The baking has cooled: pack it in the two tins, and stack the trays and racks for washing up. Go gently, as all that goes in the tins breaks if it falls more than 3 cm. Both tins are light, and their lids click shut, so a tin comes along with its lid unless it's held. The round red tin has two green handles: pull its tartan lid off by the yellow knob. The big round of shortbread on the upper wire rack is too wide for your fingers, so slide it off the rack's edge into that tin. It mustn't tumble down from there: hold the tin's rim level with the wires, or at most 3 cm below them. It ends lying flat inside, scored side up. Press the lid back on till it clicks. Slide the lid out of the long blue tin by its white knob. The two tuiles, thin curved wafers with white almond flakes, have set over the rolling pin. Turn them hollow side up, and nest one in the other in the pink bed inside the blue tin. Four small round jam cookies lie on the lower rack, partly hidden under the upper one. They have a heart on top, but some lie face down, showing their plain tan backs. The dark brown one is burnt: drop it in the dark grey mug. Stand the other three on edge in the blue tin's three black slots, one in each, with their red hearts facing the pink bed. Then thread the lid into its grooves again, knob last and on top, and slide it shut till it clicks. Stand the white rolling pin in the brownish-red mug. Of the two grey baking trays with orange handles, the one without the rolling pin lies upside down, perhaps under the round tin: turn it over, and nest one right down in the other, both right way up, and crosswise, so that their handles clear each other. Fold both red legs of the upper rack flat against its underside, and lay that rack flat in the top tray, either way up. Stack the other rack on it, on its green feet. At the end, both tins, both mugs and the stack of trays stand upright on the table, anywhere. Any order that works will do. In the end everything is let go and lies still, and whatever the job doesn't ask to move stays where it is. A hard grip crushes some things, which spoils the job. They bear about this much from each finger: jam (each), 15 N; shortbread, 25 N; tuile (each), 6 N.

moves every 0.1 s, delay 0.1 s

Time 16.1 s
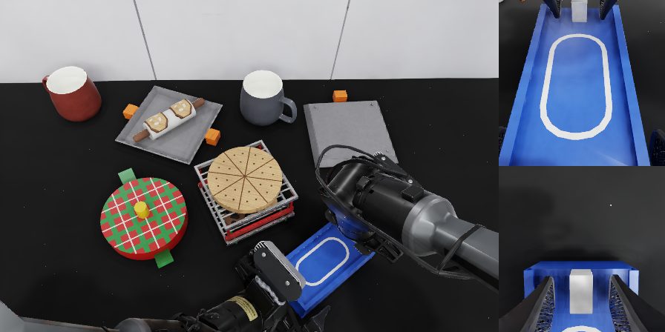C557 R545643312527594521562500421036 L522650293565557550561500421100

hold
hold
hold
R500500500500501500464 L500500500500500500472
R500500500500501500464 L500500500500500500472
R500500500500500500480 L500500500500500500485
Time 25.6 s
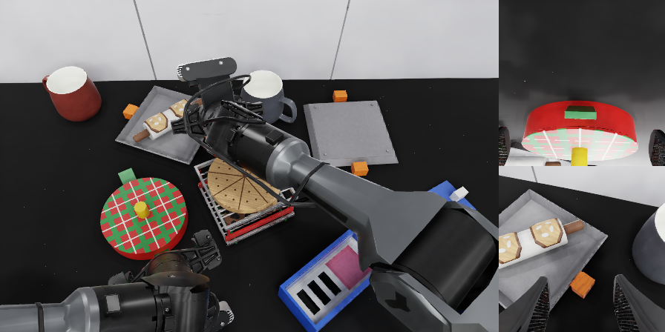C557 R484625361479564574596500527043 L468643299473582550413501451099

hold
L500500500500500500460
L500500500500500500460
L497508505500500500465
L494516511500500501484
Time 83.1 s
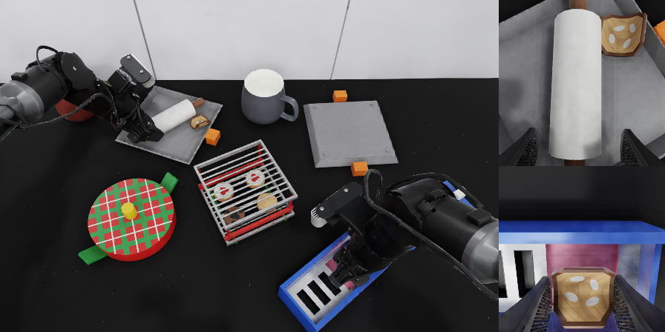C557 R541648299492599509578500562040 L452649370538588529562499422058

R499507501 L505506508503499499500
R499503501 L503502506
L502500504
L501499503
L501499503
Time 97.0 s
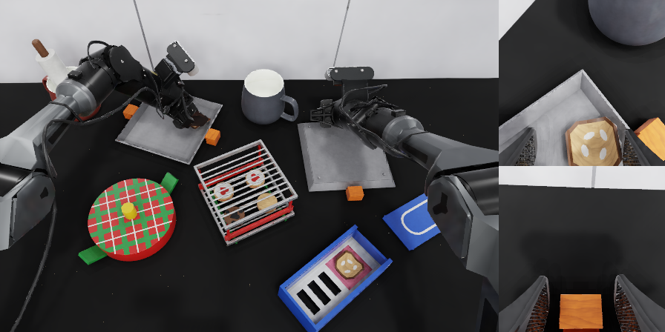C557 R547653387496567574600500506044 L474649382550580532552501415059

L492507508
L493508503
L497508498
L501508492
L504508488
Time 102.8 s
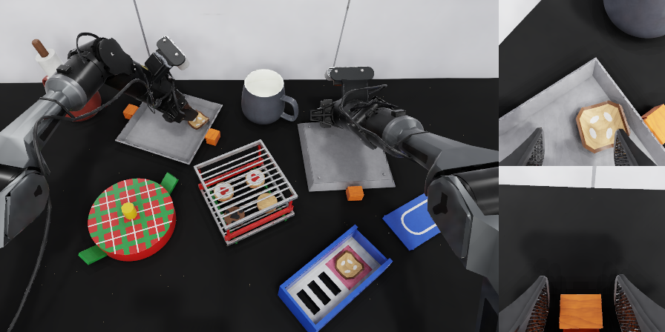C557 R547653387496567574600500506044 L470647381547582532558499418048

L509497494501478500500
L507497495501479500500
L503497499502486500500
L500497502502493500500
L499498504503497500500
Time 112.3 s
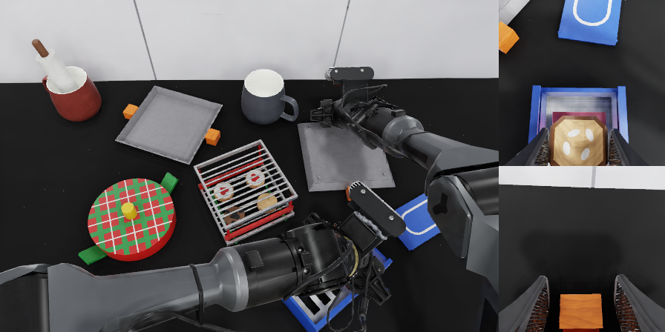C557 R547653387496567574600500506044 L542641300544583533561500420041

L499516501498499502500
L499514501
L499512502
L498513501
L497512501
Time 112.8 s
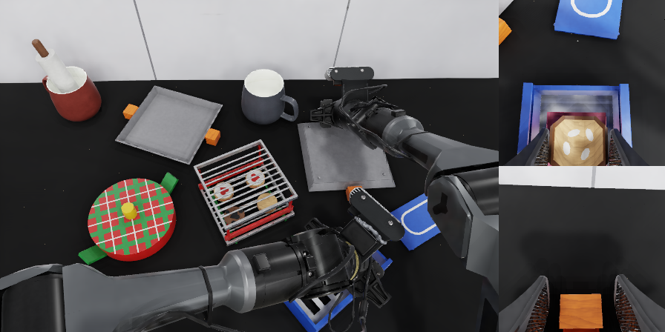C557 R547653387496567574600500506044 L543644300543584533561499421041

L496510501
L496508502
L496507502
L496507502
L496507502
L496506502
L497504502
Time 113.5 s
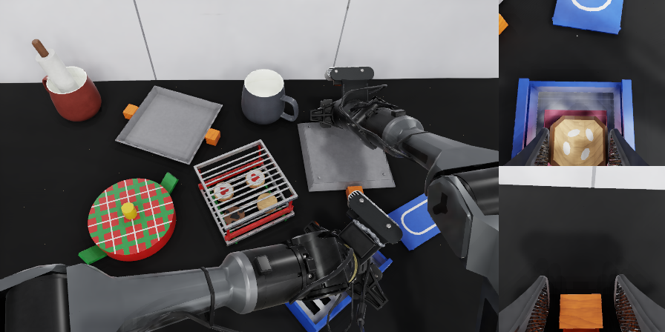C557 R547653387496567574600500506044 L542647300543584532561499421041

L498502501
hold
hold
hold
hold
L500499500500500500504
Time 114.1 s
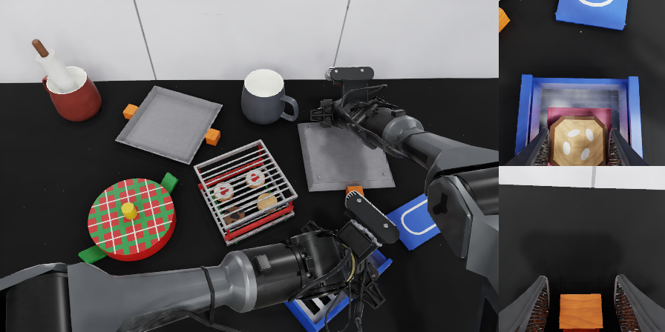C557 R547653387496567574600500506044 L542647300542585532561499421041

hold
R500500500500501500500
hold
L500492500
L500484500
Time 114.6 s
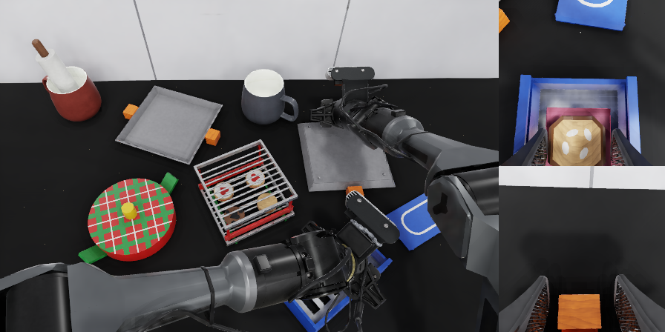C557 R547653387496567574600500505044 L542647300542585532561499421044

L499478500
L499473500
R509491502500506503500 L499471499
R518482503499512505500 L499471498
R523474504499517511500 L492480499497499497500
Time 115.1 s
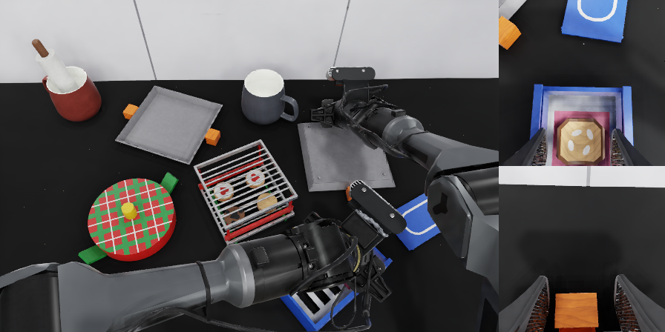C557 R548653387498568574600500503044 L542640301542585533562500421044

R525467504499521517500 L486488500494498495500
R521465503498522523500 L475494504487495489500
R514468501498522527500 L467496510481492484500
R502473500497520533500 L464487516474488479500
R492476500496519537500 L465478520470487476500
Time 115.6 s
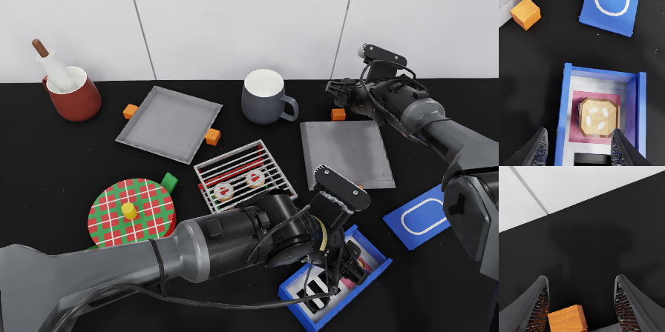C557 R555644388500571570593526473044 L532637303549585522567481428044

R484479500496517540500 L469466522467486474500
R479481500496516541500 L473459522466486474500
R476482501496515541500 L477453521464486476500
R474483501496515542500 L480450520464486477500
R475484501495515542500 L485445521464486477500
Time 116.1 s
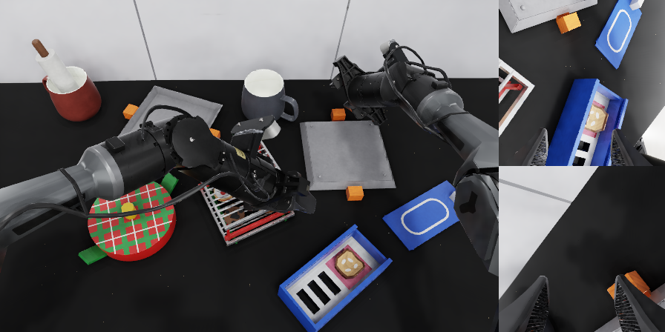C557 R546640387478571566556565449044 L519625315572570501566432468044

R476486499493514541500 L487443524463484477500
R479490496492512537500 L490446527463483478500
R482494494491511534500 L492450529462482479500
R487497494492508526500 L495456533464480479500
R491497495494505519500 L497461536465478480500
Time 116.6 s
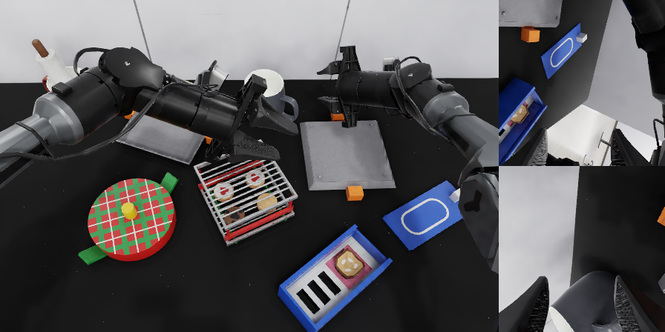C557 R536636387456560567506576435044 L513604330589545497544414525044

R497498497497503510500 L499473535471478481500
R500500497498501505500 L500484535475478483500
R503501498 L501495530483481487500
R503501499 L502504524487485491500
R503501499 L502504514493492494500
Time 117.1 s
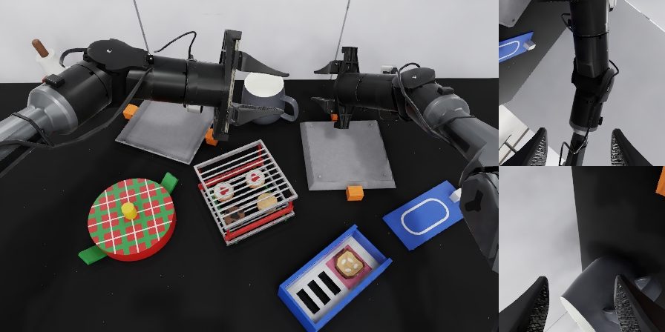C557 R534635386451557566495574432044 L512597344595527514512423563044

R503500499 L502502506496496496500
R502501499 L502499500
L502498499
L502497498
L502496498
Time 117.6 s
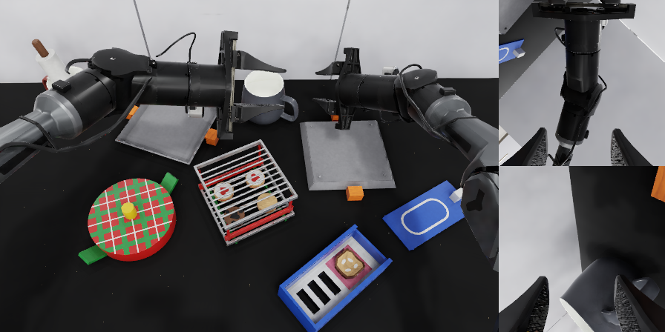C557 R535635386451557566494573432044 L512598347595525519506427568044

L502497498
L502498498
L501499498
L501499498
L501500498
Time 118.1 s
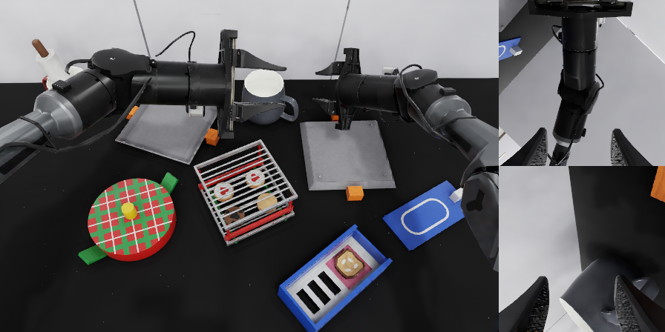C557 R535635386451557566494573432044 L513598347595524519505426568044

L501499498
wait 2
R501500501502498493500
R501502501504495485500
R503503501507490473500
R504500502509487464500
R504497501511484459500
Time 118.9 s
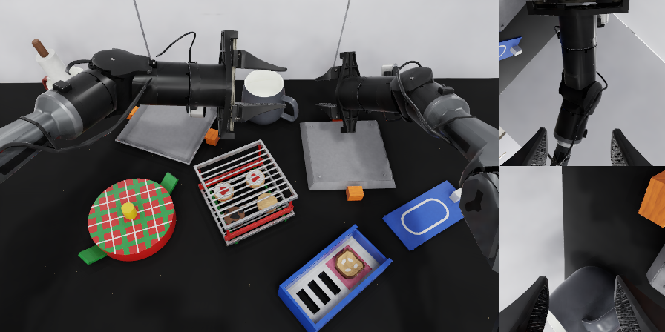C557 R536638384457564563513574434044 L513598347595524519505426568044

R505495500511483458500
R508494499512481457500
R509494499512480458500
R511494499512479458500
R512497498512478459500
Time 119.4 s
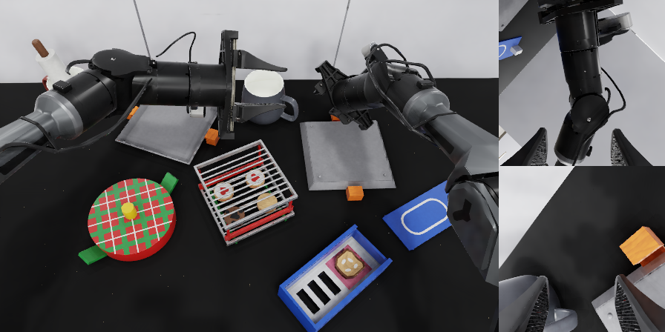C557 R540640382481577561569555453044 L513598347595524519505426568044

R513503497512476460500
R513506497513474462500
R512508498514474467500
R511508500515475471500
R505504503512480481500
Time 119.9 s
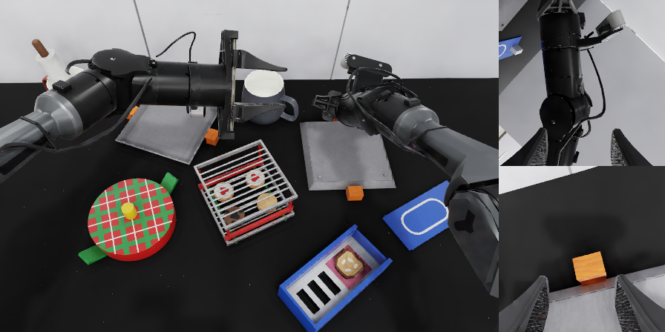C557 R548646378500573568599508490044 L513598347595524519505426567044

R499500504510486490500
R498495505507492496500
R497494504505496500500
R496493504503498501500
R496494503503498501500
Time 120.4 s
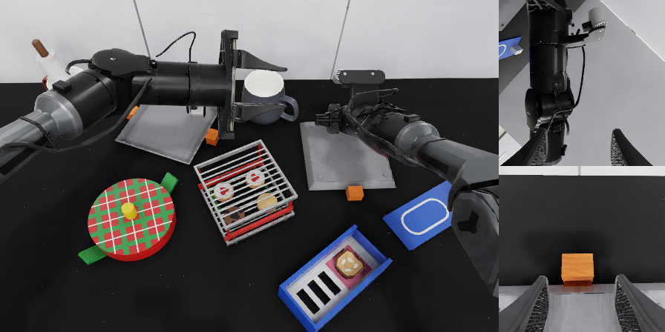C557 R549647378499569573600499502044 L513598347595524519505426568044

R496494503502498501500
R496494503
R497495502
R497496502
R499497502
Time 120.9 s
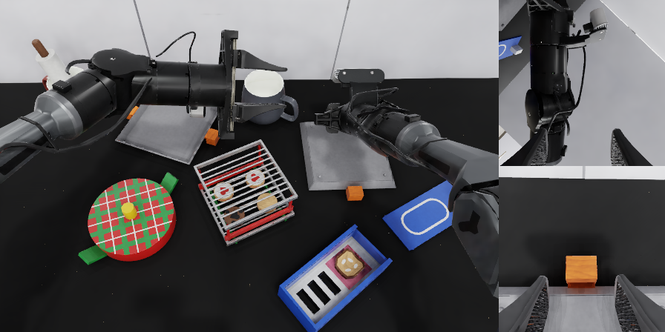C557 R548647378498568573600500503044 L513598347595524519505426568044

R499498501
R500498501
hold
hold
R500505509
R500511517501501500500
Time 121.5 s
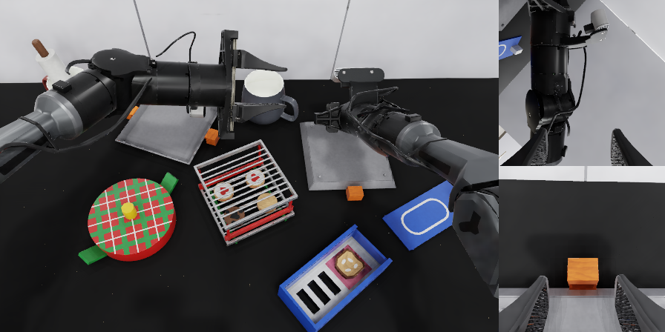C557 R548646379497567574600500504044 L513598347595524519505426568044

R500516519
R500521517
R500521514
R500518513
R500513508
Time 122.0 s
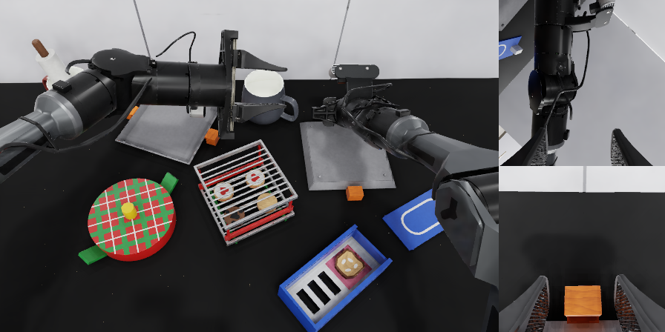C557 R548650386498566575600500502044 L513598347595524519505426568044

R500510504
R500508501
R500507500
R500507500
R500507500
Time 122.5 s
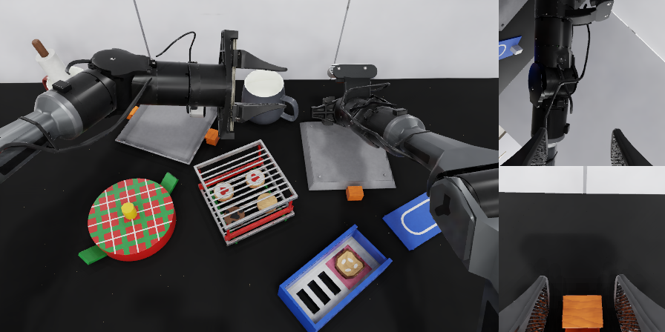C557 R548651387498566575600500503044 L513598347595524519505426568044

R500506500
R500503500
hold
hold
hold
